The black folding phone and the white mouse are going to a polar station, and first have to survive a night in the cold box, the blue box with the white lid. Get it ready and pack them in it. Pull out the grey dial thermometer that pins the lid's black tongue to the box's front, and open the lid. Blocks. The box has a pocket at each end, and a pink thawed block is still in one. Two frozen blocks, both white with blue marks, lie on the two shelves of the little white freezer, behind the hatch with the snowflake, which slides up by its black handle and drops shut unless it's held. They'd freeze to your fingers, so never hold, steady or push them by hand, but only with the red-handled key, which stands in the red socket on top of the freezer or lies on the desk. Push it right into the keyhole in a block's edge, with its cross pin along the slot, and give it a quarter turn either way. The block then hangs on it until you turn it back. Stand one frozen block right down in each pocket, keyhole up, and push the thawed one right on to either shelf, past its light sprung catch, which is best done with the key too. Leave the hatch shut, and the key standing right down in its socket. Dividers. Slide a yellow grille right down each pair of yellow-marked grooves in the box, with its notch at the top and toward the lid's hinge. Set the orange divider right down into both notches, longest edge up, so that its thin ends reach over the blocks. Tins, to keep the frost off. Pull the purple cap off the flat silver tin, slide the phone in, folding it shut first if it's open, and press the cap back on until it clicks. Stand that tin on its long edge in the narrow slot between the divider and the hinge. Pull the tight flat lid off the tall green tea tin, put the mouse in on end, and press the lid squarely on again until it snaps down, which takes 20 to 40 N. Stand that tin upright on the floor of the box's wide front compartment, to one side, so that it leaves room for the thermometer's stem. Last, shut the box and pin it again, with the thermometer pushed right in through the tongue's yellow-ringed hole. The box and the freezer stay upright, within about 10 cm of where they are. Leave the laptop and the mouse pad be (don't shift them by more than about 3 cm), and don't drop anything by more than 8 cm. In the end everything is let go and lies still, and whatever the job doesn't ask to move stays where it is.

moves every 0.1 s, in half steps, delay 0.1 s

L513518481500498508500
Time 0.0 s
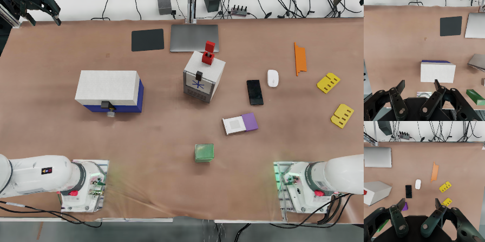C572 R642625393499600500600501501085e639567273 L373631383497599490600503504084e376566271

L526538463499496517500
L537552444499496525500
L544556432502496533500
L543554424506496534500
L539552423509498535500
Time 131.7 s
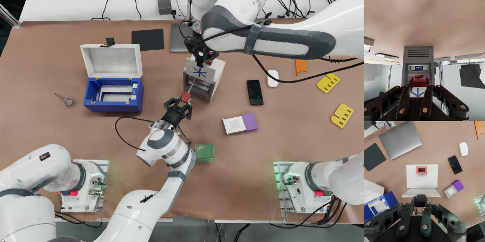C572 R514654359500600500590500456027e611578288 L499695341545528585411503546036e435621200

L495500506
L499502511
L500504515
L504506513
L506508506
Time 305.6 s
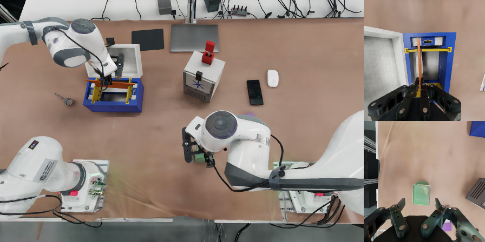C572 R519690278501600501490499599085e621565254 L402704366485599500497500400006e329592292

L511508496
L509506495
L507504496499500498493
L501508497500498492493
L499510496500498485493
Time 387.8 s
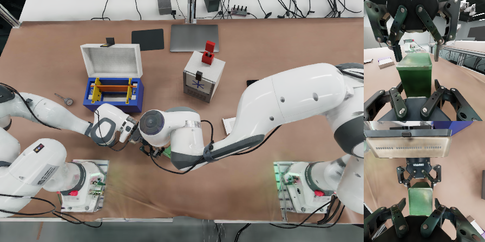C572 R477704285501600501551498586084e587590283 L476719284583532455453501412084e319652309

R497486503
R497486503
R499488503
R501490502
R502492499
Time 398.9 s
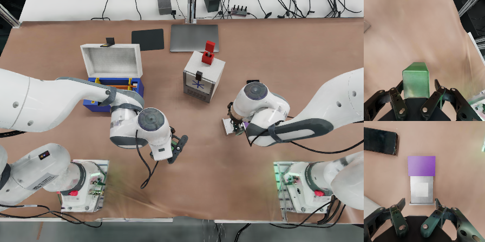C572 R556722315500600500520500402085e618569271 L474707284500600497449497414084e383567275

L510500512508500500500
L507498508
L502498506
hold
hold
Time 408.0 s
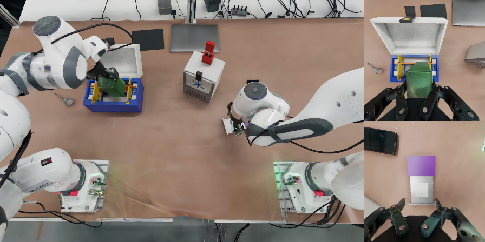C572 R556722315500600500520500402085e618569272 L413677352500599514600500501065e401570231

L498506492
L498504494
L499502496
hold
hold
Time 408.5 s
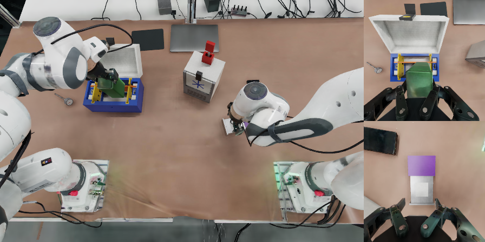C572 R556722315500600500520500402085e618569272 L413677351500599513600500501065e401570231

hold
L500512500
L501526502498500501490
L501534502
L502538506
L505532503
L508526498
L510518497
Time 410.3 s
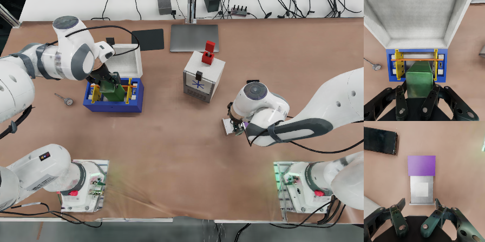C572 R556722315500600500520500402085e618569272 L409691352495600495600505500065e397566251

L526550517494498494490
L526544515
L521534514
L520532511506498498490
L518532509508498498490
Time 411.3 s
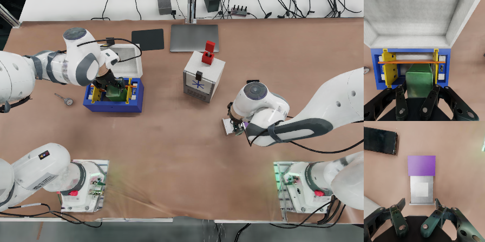C572 R556722315500600500520500402085e618569272 L411702352498600495600502500065e389565262

L516520505506498498490
L519516507
L519512507
L519512507
L519512507
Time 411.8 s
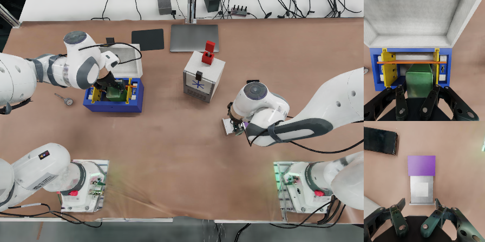C572 R556722315500600500520500402085e618569272 L411704352498600497600502501065e389565262

L519512507
L518510505
L516508505
L512504505
L509504501
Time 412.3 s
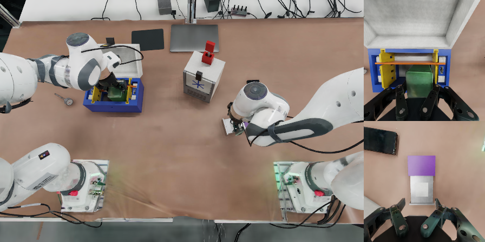C572 R556722315500600500520500402085e618569272 L412705353498600499600502501065e388565264

L508502498
L508502498
L505502496
L503502497
L501502496
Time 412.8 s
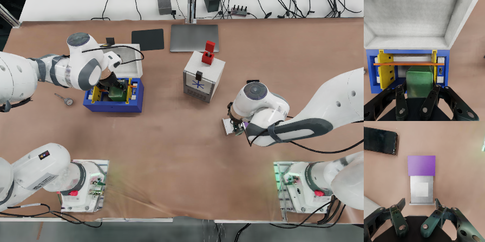C572 R556722315500600500520500402085e618569272 L413705353498600499600502501065e388565264

L501502496
L501502496
L501502496
L501502496
L501502496
L501502496
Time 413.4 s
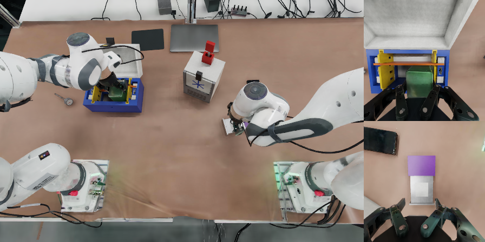C572 R556722315500600500520500402085e618569272 L413705353498600499600502501065e388565264

L501502496
L501502496
L501502496497500499517
L501502496497500499517
L501502496497500499517
L499500498497500499512
L494496502
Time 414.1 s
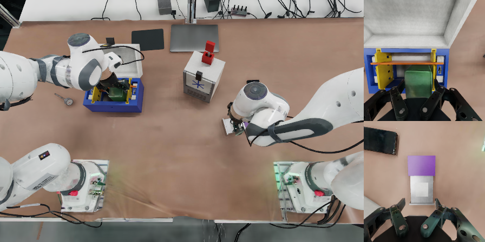C572 R556722315500600500520500402085e618569272 L414706352500600498600500501082e387566265

L492490507
L492488507
L494490506
L493492504
L492494500
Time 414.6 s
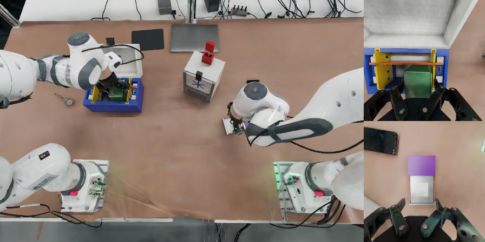C572 R556722315500600500520500402085e618569272 L414706353500600497600500501082e386566266

L492494500
L491496499
L492496500
L494498500
L495500497
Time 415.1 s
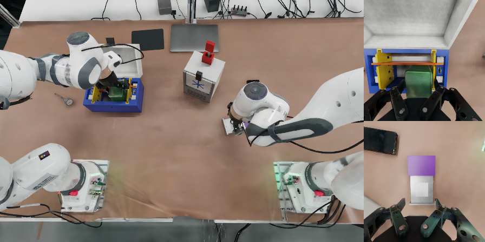C572 R556722315500600500520500402085e618569272 L414705353500600498600500501082e387566265

L497502497
L497504497
L497504497
L499504496
L499504498
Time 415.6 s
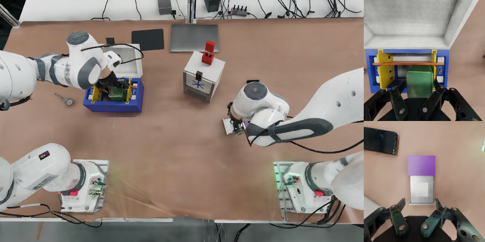C572 R556722315500600500520500402085e618569272 L413705353499600498600501501082e387565265

hold
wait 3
R500510500
R499520498
R499526498
R501526497
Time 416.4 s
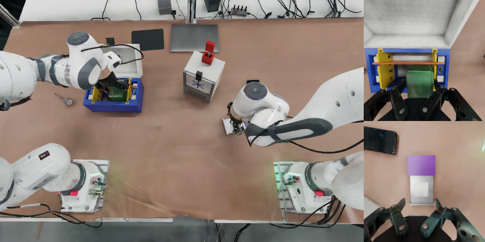C572 R555723315500600499520500402085e618569272 L413705352499600497600501501082e387565265

R502526499
R503524501
R503524503
R504526505
R504526505
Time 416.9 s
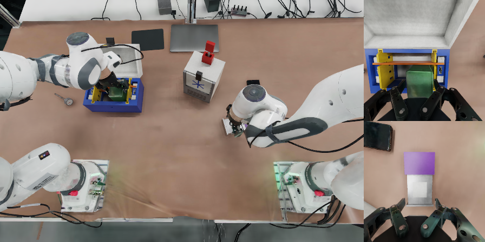C572 R555726314499600498520498402085e616570275 L413705353499600498600501501082e387565265

R502520506
R502514506
R500510506
R500506506
R500506506
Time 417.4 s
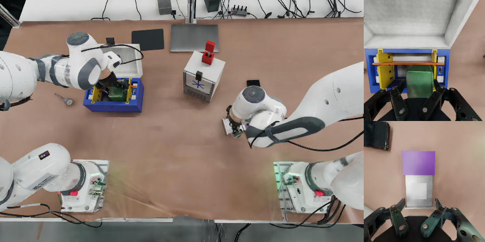C572 R556728314499600498520498402085e615571277 L413705353499600498600501501082e387565265

R500506506
R500506506
R497504505
R497502503
R497502503
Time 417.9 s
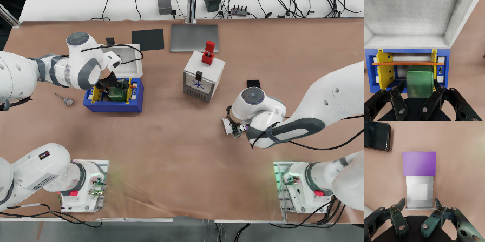C572 R556729314500600500520500402085e615571277 L413705353499600498600501501082e387565265

hold
hold
R500508500
R502514499
R500520500
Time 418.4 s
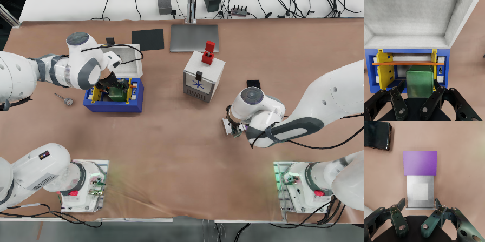C572 R555730315500600500520500402085e614572278 L413705353499600498600501501082e387565265

R499524498
R499522498
R497520499
R498520501
R498518501
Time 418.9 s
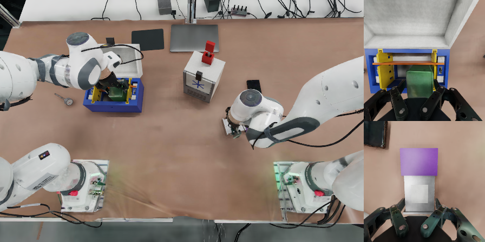C572 R556734315500600500520500402085e612574281 L413705353499600498600501501082e387565265

R498512501
R498506501
hold
hold
hold
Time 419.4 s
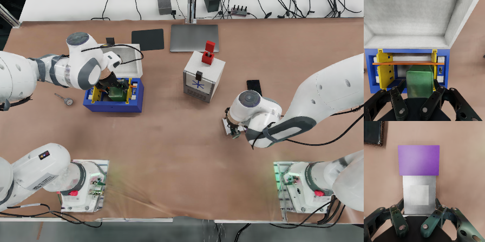C572 R555736315500600499520499402085e610575282 L413705353499600498600501501082e387565265

R501498497500502500460
R501498497500502500460
R502498499500500500460
R502498499500500500460
R502498499500500500460
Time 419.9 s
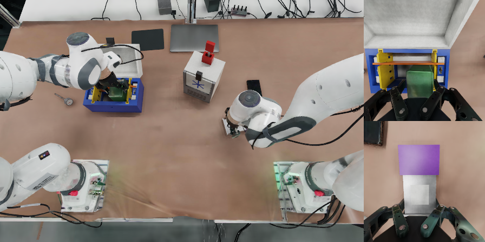C572 R555736315500600500520500402079e610575282 L413705353499600498600501501082e387565265

R502498499500500500460
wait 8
R501464497 L500458500
R499430498 L501418502
R474396485502490499490 L512386513500506494500
R451368471506480498490 L523364526501512489500
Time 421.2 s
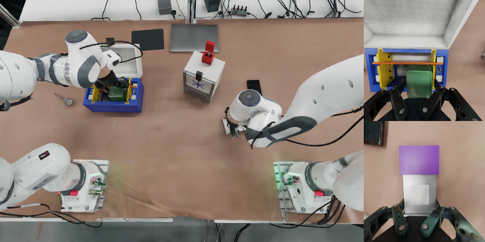C572 R554733315500600499519499402079e611574280 L414702353501600496600499502082e388565263

R438370463508474500490 L539380532499516484500
R433386460508474500490 L550406533497518476500
R434404462508474500490 L558432532493520471500
R451434471504480499490 L549456523494518473500
R449440476502480499490 L558458524491518469500
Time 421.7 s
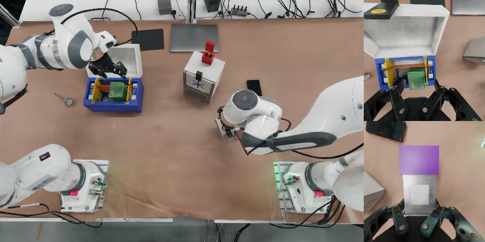C572 R543715309499600505533505406079e618568267 L418685360508600496600492494082e391565258

R442438476502480499490 L567456527488520468500
R432430475502476499490 L575446531487522464500
R442436476502480499490 L567452527488518468500
R439432479502478499490 L567450527490518468500
R436430482502476499490 L569448527489520466500
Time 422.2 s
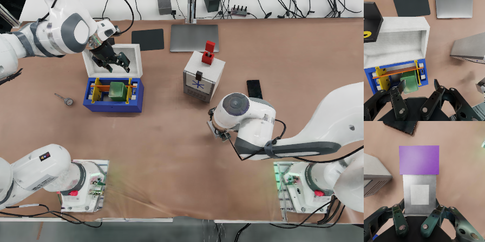C572 R532706305498600508544508410079e618567263 L426679366520598491597479486082e386565265

R428426485501474502490 L573442528491522463500
R441436487500478500490 L563450520492518469500
R437438494499476503490 L562450523492518467500
R432438502499472504490 L561448521491520465500
R421434508500468506490 L566442524491522463500
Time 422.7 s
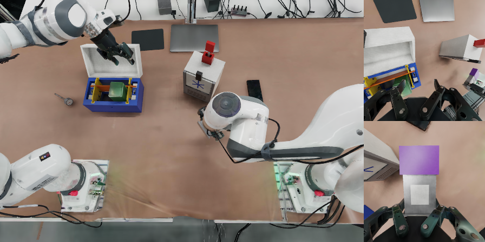C572 R521697304496599510556511418079e617567262 L434673371533593485591465479082e380567274

R435448506497476505490 L556450520492518467500
R430452511497476505490 L556448520492518467500
R424458517498474507490 L558446520491520465500
R412456525501470510490 L561440521492522461500
R423468522499474509490 L556448518494520466500
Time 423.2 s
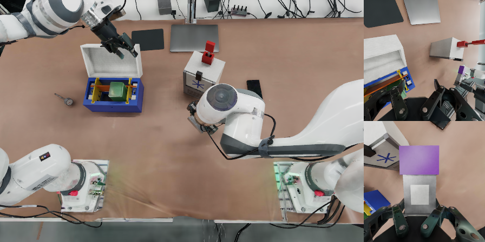C572 R512688307490599513566516427079e617567262 L439668375543588479584452474082e375569281

R418468527503474510490 L558448518494520466500
R412468534506474513490 L564446516491520465500
R404464542511472515490 L568440517490522461500
R419470537510476512490 L560446513492518467500
R417472544510478514490 L566476498496516472500
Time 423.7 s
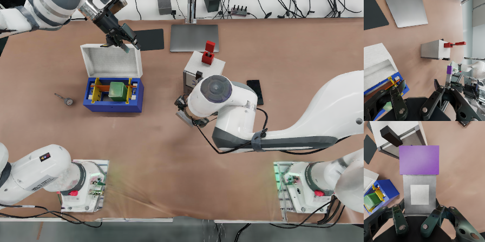C572 R499681312480597515575525439079e614568265 L446661379555579471572438469082e369574291

R413472550513478515490 L574504483497512478500
R405468559516476518490 L587522469497512482500
R422476551512480513490 L577518472500510485500
R422482558513482515490 L558508478500508487500
R418484565515482516490 L537494484501504489500
